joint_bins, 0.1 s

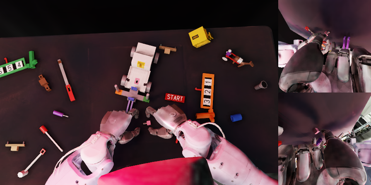R joints 8 -38 48 115 -131 16 -22, 310 -28 34, 1 42 -91, -100 0 -1, 37, tips -54 -66 200, -50 -112 201, -28 -75 101, -8 -76 93, 11 -84 84. L joints 10 -40 43 115 -129 9 -23, 313 26 48, 1 -47 -88, 100 0 2, 32, tips -49 74 196, -47 115 195, -28 79 97, -7 80 91, 12 87 82. Camera 240 24 946, 20 -2 -98, -11 -99 0

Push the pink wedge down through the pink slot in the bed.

128 128 128 127 128 127 128 97 128 128 128 128 128 128 128 128 128 128 128 128 128 128 128 128 128 128 128 128 128 128 91 128 128 128 128 128 128 128 128 128 128 128 128 128 128 128
